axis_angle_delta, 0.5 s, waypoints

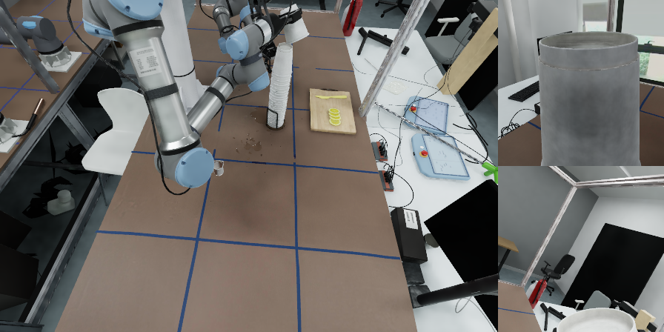R 501 -124 565, 58 81 -2, 73 -51 45, 70. L 483 -123 328, 52 -76 -38, -83 -56 0, 88. Camera 409 -1123 1010, -3 57 -82, 100 7 2

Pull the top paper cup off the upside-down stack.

right position: -0.1 0.0 0.1; rotation: -0.58 -0.81 0.01 56.6; gripper: 7.0
left position: -0.3 0.5 0.0; rotation: -0.40 0.09 -0.91 0.1; gripper: 8.7
